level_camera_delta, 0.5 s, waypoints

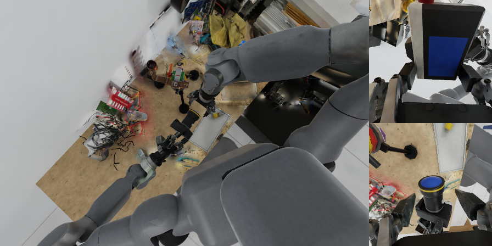R 57 810 149, -18 95 -25, 80 -1 -61, 72. L 16 840 57, 76 -8 64, -37 -87 33, 62. Camera 1094, 0 99 12, 100 0 0

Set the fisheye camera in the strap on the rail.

R498464527498506504499 L501463505503503505460
